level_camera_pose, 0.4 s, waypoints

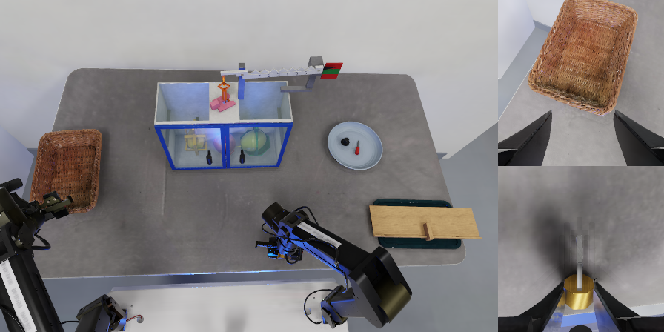R 149 985 157, 0 99 -15, 99 -2 -11, 24. L -460 752 232, -28 78 56, 89 0 45, 53. Camera 1002, 4 91 42, 100 -5 0
R537746289500599485599498489024 L385688308472578556589500545053

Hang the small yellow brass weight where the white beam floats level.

R537743289500599485599498489000
